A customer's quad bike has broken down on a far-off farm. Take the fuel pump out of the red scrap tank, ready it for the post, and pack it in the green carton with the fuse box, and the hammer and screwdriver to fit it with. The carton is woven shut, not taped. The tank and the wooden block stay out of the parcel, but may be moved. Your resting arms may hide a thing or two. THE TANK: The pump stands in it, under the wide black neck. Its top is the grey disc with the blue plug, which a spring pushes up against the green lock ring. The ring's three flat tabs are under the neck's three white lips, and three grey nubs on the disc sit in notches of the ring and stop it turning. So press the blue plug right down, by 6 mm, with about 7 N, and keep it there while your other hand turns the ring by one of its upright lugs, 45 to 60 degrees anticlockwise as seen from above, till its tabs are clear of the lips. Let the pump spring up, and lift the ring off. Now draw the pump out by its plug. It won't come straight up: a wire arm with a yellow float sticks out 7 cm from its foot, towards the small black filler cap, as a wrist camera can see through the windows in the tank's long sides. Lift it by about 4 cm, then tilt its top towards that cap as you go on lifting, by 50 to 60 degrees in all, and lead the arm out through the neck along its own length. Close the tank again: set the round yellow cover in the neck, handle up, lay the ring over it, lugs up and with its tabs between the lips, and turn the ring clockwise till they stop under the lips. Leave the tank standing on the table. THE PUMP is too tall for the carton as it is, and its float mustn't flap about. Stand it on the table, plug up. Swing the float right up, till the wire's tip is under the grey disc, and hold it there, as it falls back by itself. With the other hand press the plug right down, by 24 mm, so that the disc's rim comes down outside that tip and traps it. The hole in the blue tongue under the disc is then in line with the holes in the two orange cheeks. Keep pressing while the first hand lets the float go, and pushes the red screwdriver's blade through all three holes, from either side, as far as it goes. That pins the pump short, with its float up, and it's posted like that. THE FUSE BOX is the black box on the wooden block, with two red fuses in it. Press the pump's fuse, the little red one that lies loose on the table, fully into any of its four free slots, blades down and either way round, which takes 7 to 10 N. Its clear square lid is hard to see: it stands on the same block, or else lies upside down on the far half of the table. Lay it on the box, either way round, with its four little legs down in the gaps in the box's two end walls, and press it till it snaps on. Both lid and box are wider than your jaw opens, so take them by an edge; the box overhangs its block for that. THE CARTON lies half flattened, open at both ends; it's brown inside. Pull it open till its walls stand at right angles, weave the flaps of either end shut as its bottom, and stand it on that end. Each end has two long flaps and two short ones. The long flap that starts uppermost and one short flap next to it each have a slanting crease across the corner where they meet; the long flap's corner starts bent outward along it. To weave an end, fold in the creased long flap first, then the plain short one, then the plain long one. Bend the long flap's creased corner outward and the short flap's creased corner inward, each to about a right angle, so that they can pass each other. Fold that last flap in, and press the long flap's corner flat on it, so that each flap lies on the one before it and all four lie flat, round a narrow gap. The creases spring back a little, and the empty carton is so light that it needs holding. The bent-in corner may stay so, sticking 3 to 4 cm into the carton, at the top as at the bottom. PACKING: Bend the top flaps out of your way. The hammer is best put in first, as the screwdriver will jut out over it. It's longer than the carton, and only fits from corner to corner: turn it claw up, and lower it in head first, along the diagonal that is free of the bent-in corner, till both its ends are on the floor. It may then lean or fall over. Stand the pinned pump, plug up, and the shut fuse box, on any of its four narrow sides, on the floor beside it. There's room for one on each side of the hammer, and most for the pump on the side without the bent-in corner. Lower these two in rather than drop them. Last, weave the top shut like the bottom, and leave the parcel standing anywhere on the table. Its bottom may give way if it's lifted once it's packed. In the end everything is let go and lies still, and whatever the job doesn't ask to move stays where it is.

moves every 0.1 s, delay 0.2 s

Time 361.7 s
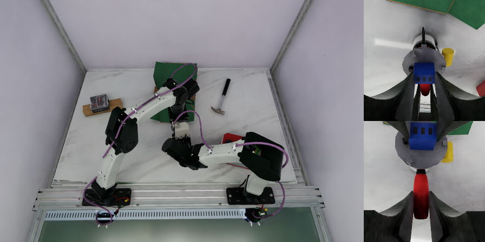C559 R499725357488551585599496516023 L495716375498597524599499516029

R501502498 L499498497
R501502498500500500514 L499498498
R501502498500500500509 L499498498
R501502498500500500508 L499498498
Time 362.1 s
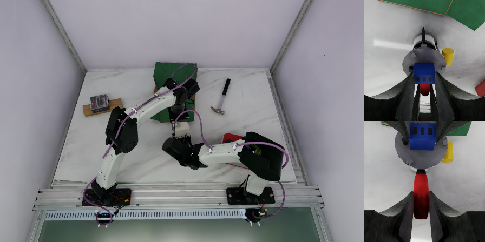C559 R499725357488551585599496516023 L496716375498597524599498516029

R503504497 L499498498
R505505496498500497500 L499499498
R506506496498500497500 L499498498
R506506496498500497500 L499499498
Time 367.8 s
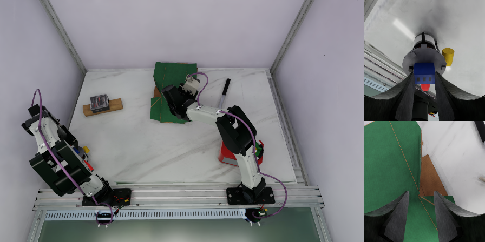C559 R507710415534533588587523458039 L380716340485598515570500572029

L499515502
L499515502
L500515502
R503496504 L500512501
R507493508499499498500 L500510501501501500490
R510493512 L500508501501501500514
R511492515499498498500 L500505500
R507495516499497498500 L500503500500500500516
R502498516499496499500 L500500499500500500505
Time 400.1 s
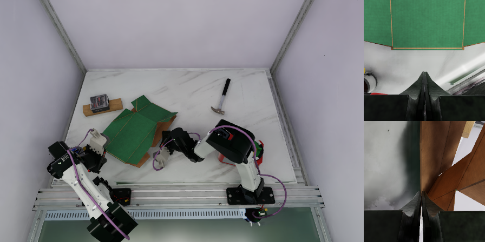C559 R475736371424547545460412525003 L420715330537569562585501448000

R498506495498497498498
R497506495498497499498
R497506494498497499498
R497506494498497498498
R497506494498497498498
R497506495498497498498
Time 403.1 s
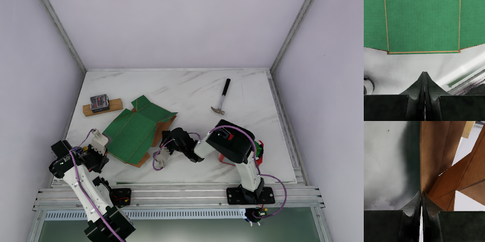C559 R475736371424547545460412525003 L423716331541568561583500444000

R498509495498497498498 L491521506499494503500
R498509494498497498498 L491518506500496504500
R497509494498497498498 L492518505500497504500
R498509494498497498498 L493517504500497504500
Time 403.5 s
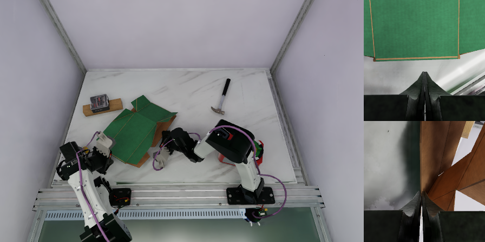C559 R475736371424547545460412524003 L424723332541568561584497446000

R498510494498497498498 L493513503500497504500
R498509495498497498498 L494512504500498504500
R498509494498497498498 L494512504500498504500
R498509494497497498498 L495513504500498504500
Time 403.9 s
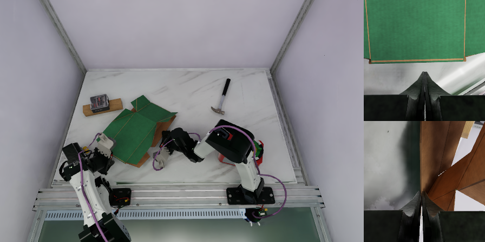C559 R475736371424547545460412524003 L424726332541568561584497446000

R498509494497497498498 L495514504499497504500
R499509494497497498498 L494510503499497504500
R498509494497497498498 L493507503500497504500
R498509494497497498498 L492505503500496504500
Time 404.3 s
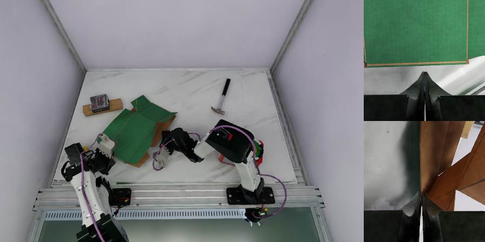C559 R475736371424547545460412524003 L425729333542568561584498445000

R498509494497497498498 L493505502500497504500
R498509494497497498498 L494505502500497503500
R498509494497497498498 L494506501500497503500
R498509494497497498498 L494506501499497503500
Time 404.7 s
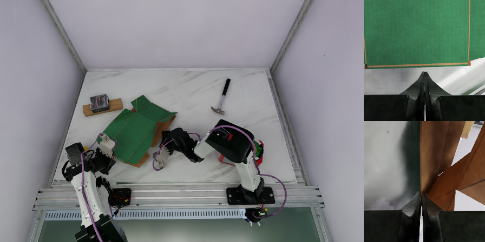C559 R475736371424547545460412524003 L425729333541568561584498446000

R499509494497497498498 L495506501499498503500
R501509494497498498498 L494505501500498503500
R501509495497499498498 L494505501499497503500
R502509495497499498498 L494505501499497503500
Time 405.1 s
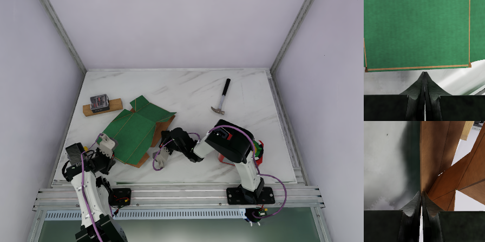C559 R474736371423546544460411524003 L425729334541568561584498446000

R502509495497499498498 L495505501499498503500
R503509496498499498498 L494505501499497503500
R503509496497499498498 L494505501499497503500
R503509496497499498498 L494505501499497503500
R503509495497499497498 L494505501499497503500
R502509495497499497498 L494505501499497503500
R502509495497499497498 L495505501500498503500
R503509496497499497498 L496503500
R503509496497499498498 L498501500
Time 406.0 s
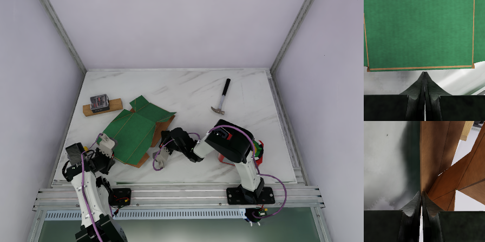C559 R474736371423546544460411523003 L424730334539568561585499447000

R503509496497499497498 L498500501
R502509495497499497498
R502509495497499497498
R503509495497499498498
R503509496497500498498
R503509496497500498498 L502501504
R503509495497499498498 L505501508
R504509496497500498498 L507497511
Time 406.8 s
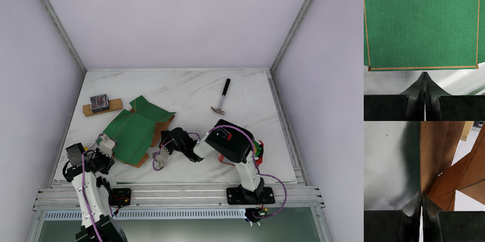C559 R474736371423546544460411523003 L423730334538569562585500448000

R503509496497500498498 L506493514
R503509495497499498498 L504484516500496500500
R503509495497500497498 L505475520501497499500
R502509494497499497498 L507466525503497499500
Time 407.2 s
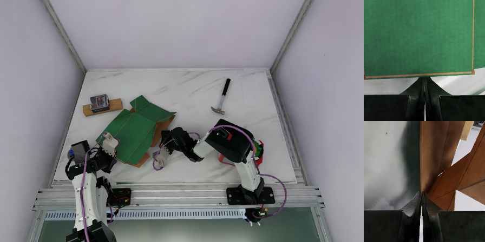C559 R474736372423546544460411523003 L426731335539571559584500446000

R502509494498499497498 L508460531506497499500
R502509493498499497498 L510460535508498499500
R501509493497499497498 L511461537508498499500
R501509492497499497498 L512463539508498499500
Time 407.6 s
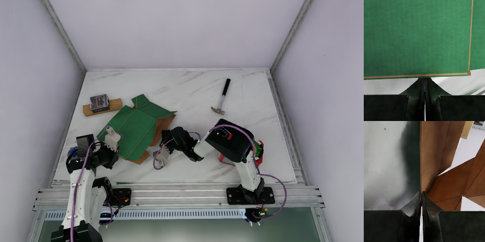C559 R475736372423546544460411524003 L428727338538574556584497446000

R501509492497499497498 L513464541508497499500
R501509492497499497498 L513466543509497499500
R501509492498499498498 L513468545509497499500
R501509492497499498498 L513470545510497499500
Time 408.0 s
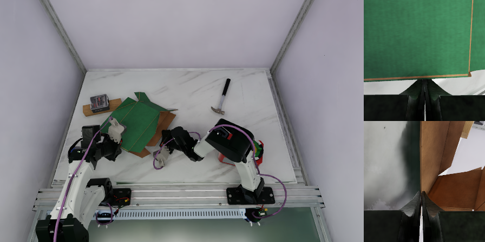C559 R475736372423546544460411524003 L432722343539574555584496445000

R501509492497499497498 L513472544510497499500
R501509492498499497498 L513474541510497499500
R501509492498499498498 L512476539510497499500
R501509492497499498498 L511476537510497499500
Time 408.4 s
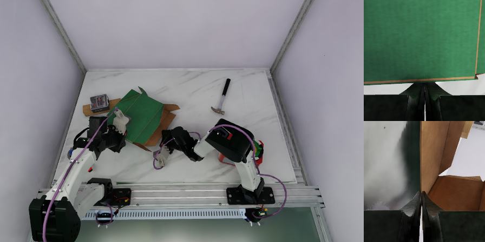C559 R475736372423546544460411524003 L436719352539575553584495446000

R501509492497499498498 L510478535510497499500
R501509492498499497498 L509478533510498499500
R501509492498499498498 L509479532509498499500
R501509492498499498498 L507479527509498499500
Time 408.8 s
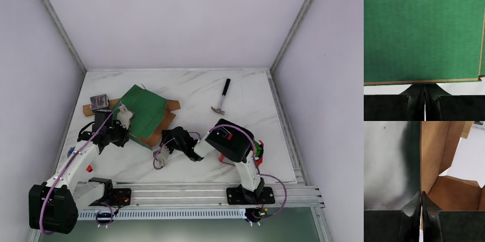C559 R475736372423546544460411524003 L439718357538575554585496447000

R501509492497499498498 L505479524509499499500
R501509492497499498498 L500477516509499499500
R501509492498499497498 L498475511509499499500
R501509492497499497498 L497474509509499499500
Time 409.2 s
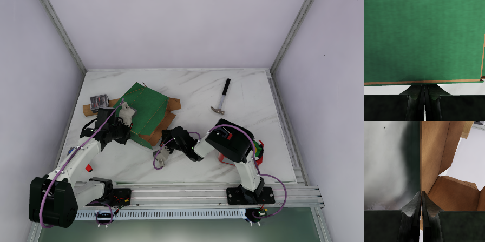C559 R475736372423546544460411524003 L441718360537575555585496447000

R501509492497499498498 L498474508509500499500
R501509492498499498498 L497477505507500499500
R501509492498499497498 L496480502505500499500
R501509492498499497498 L496481500504500499500
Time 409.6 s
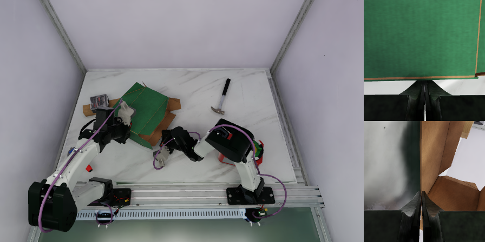C559 R475736372423546544460411524003 L440715360538573558585498447000

R501509492497499498498 L496480499504501499500
R501509492497499498498 L498481500504502499500
R501509492498499498498 L499482501504502499500
R501509492498499498498 L501483503504502499500
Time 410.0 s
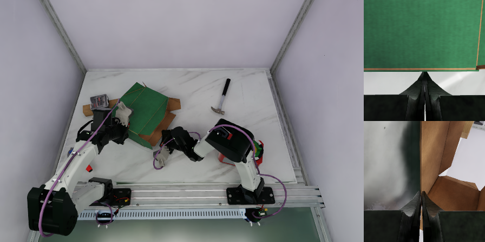C559 R475736372423546544460411524003 L439714359537572558586498449000

R501509492497499497498 L501484504505502500500
R501509492497499498498 L501484506505502500500
R501509492498499498498 L501484506505502499500
R501509492498499497498 L501484506505502500500
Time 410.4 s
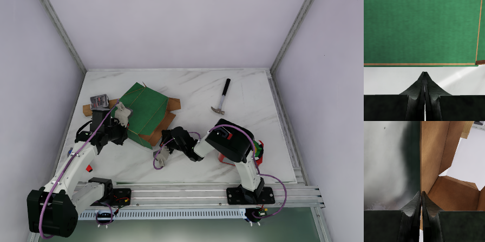C559 R475736372423546544460411524003 L438714358537573558586497449000

R501509492497499497498 L501484506505502500500
R501509492497499497498 L501484506505502500500
R501509492498499497498 L501484506505502500500
R501509493498499498498 L501484506505502499500
R501509493498499498498 L501485506505502499500
R501509492497499497498 L501491504503501499500
R501509492497499498498 L501496502
R501509492497499497498 L501496502
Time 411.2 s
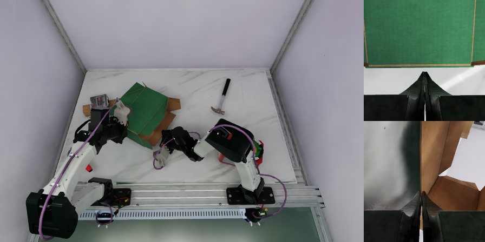C559 R475736372423546544460411524003 L439711359537571560585499448000

R501509492498499497498 L501496501
R501509492498499497498 L501496501
R501509493497499498498 L501496501
R501509493497499498498 L501496502
R501509492497499498498 L501496502
R501509492498499497498 L501497502
R501509492498499497498 L501497501
R501509493498499498498 L501497501
R501509493497499498498 L501497501
R501509493497499498498 L501497501
R501509492497499497498 L501497501
R501509492498499498498 L501503501
R501508493498499498498 L501508501500499500500
R501509493498499497498 L503510503
R501509492497499497498 L504511506
R501509492498499497498 L504512509
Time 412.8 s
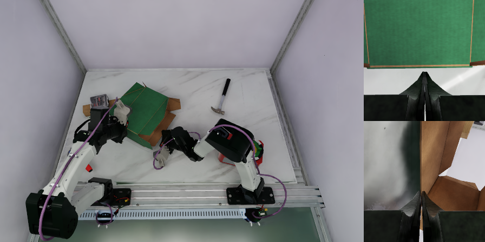C559 R475736372423546544460411524003 L439710359538570561585499448000

R501509493498499497498 L505513511
R501509493497499497498 L505512512
R501509493497499498498 L505508514500497500500
R501509493497499498498 L506504517502497500500
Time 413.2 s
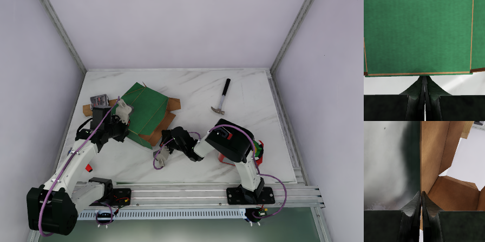C559 R475736372423546544460411524003 L440711361539570560585499447000

R501509492498499497498 L507501520503497500500
R501509493498499497498 L505499518503497500500
R501509493498499497498 L503496516504497500500
R501509492497499497498 L499492509505497499500
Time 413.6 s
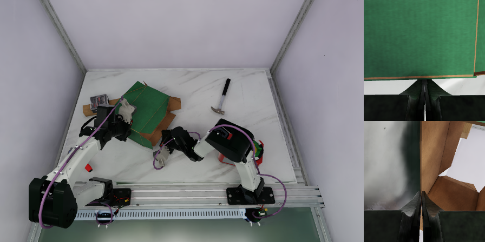C559 R475736372423546544460411524003 L442714363538572557585498447000

R501509493498499498498 L497490505505497499500
R501509493498499498498 L496489502505497499500
R501509493497499498498 L497490502504497500500
R501509493497499498498 L496493499502498500500
